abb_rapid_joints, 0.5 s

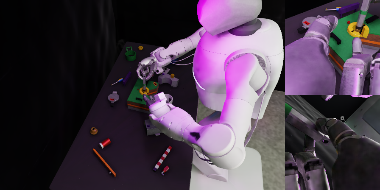R joints 34 -36 39 88 -79 2 19, 421 8 172, -15 95 -27, -99 -15 1, 12, tips -45 -83 197, -43 -102 196, -28 -77 98, -6 -78 91, 12 -85 82. L joints 55 -74 9 114 68 -26 -25, 376 115 157, 64 -76 6, -54 -51 -67, 38, tips -50 73 197, -48 120 197, -26 79 99, -6 81 93, 13 87 83. Camera 227 890 994, 16 -67 -72, -97 -22 0
T_ROB_R: MoveAbsJ [33.8,-36.1,38.6,88.3,-79.4,1.7,18.6], vmax, fine, tool0;
T_ROB_R: g_MoveTo 12.3;
T_ROB_R: Set_thumb [-44.8,-83.3,196.7];
T_ROB_R: Set_index [-43.4,-101.7,195.5];
T_ROB_R: Set_middle [-28.0,-77.1,98.0];
T_ROB_R: Set_ring [-6.4,-77.6,91.5];
T_ROB_R: Set_little [12.3,-84.7,81.7];
T_ROB_L: MoveAbsJ [54.8,-74.0,9.4,114.4,68.0,-26.0,-25.4], vmax, fine, tool0;
T_ROB_L: g_MoveTo 38.3;
T_ROB_L: Set_thumb [-50.2,72.9,197.4];
T_ROB_L: Set_index [-48.1,120.2,197.3];
T_ROB_L: Set_middle [-26.3,79.3,99.1];
T_ROB_L: Set_ring [-6.1,81.5,93.5];
T_ROB_L: Set_little [12.8,86.6,83.1];

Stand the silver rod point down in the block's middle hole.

T_ROB_R: MoveAbsJ [33.6,-35.3,38.0,86.4,-80.1,1.2,19.9], vmax, fine, tool0;
T_ROB_R: g_MoveTo 0.0;
T_ROB_R: Set_thumb [-44.9,-83.1,196.8];
T_ROB_R: Set_index [-43.5,-101.8,195.6];
T_ROB_L: g_MoveTo 40.5;
T_ROB_L: Set_thumb [-50.1,73.3,197.3];
T_ROB_L: Set_index [-47.9,119.7,197.1];
